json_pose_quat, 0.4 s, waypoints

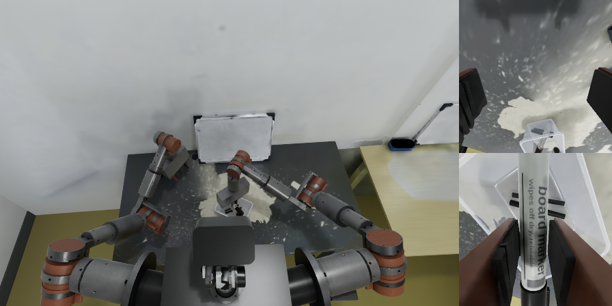R 370 -36 107, -1 0 -100, 54 -84 -1, 19. L 520 212 142, 1 -14 -99, 79 -61 9, 72. Camera -132 -4 1270, 56 -2 -83, -3 -100 0
{"right": {"position": [0.370, -0.036, 0.107], "rotation": [0.004, -0.960, -0.280, 0.004], "gripper": 0.019}, "left": {"position": [0.520, 0.212, 0.142], "rotation": [0.066, 0.896, 0.438, -0.028], "gripper": 0.072}}

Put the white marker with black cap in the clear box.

{"right": {"position": [0.366, -0.036, 0.097], "rotation": [0.002, -0.958, -0.286, 0.002], "gripper": 0.006}, "left": {"position": [0.520, 0.211, 0.142], "rotation": [0.067, 0.896, 0.437, -0.027]}}
